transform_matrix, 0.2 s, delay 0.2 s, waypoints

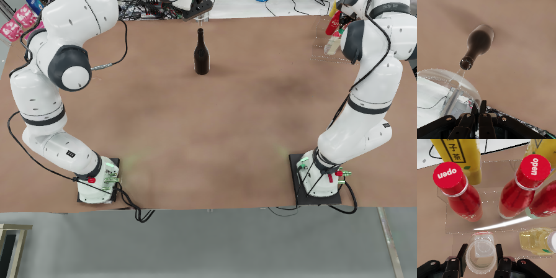R 676 -736 217, 33 -8 -94, -23 -97 0, 42. L 578 64 410, 37 8 -92, -45 89 -11, 5. Camera -304 -4 1158, 37 -1 -93, -3 -100 -1
right matrix: 0.916 -0.229 0.330 0.676 -0.215 -0.973 -0.081 -0.736 0.339 0.003 -0.941 0.217; gripper: 0.042
left matrix: -0.813 -0.448 0.372 0.578 -0.453 0.888 0.078 0.064 -0.366 -0.105 -0.925 0.410; gripper: 0.005

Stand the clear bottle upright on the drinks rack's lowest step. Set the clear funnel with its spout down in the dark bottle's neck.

right matrix: 0.916 -0.229 0.331 0.676 -0.215 -0.973 -0.080 -0.736 0.340 0.003 -0.940 0.217; gripper: 0.002
left matrix: -0.804 -0.460 0.377 0.577 -0.465 0.882 0.084 0.064 -0.371 -0.108 -0.922 0.398; gripper: 0.000
